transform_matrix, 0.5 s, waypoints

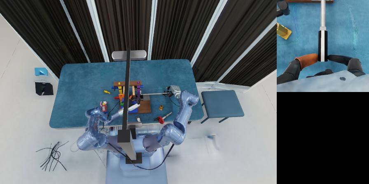R 456 -323 74, 3 49 -87, 100 -1 3, 17, tips 3 103 107, -8 120 133, -13 79 74, -29 85 66, -47 88 59. L 400 -13 179, 100 2 7, 2 -100 2, 31, tips -2 101 114, 14 131 135, 23 76 91, 36 82 75, 55 87 71. Camera -157 -29 1265, 47 -2 -88, -5 -100 -1
right matrix: -0.011 0.999 0.031 0.456 0.870 -0.005 0.494 -0.323 0.494 0.033 -0.869 0.074; gripper: 0.017; thumb: 0.003 0.103 0.107; index: -0.008 0.120 0.133; middle: -0.013 0.079 0.074; ring: -0.029 0.085 0.066; little: -0.047 0.088 0.059
left matrix: -0.066 0.015 0.998 0.400 0.016 -1.000 0.016 -0.013 0.998 0.017 0.065 0.179; gripper: 0.031; thumb: -0.002 0.101 0.114; index: 0.014 0.131 0.135; middle: 0.023 0.076 0.091; ring: 0.036 0.082 0.075; little: 0.055 0.087 0.071

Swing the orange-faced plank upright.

right matrix: -0.009 0.999 0.031 0.456 0.870 -0.007 0.493 -0.323 0.493 0.032 -0.869 0.074; gripper: 0.000; index: -0.008 0.119 0.133
left matrix: -0.064 0.019 0.998 0.407 0.010 -1.000 0.020 -0.010 0.998 0.011 0.064 0.179; gripper: 0.000; thumb: -0.003 0.104 0.108; index: 0.014 0.121 0.132; ring: 0.036 0.082 0.076
